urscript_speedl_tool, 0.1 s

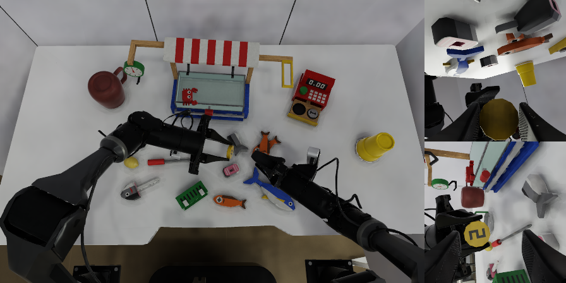R 118 651 166, -72 28 63, 30 95 -8, 54. L 34 656 190, 89 43 -10, 23 -24 94, 33. Camera 757, 0 95 31, 100 0 0

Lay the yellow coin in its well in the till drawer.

speedl(in_tool([-0.015, -0.001, 0.008, 0.04, -0.06, 0.09]), a=5) # right
rq_move(118) # right
speedl(in_tool([0.008, -0.011, 0.029, -0.03, -0.06, -0.09]), a=5) # left
rq_move(184) # left
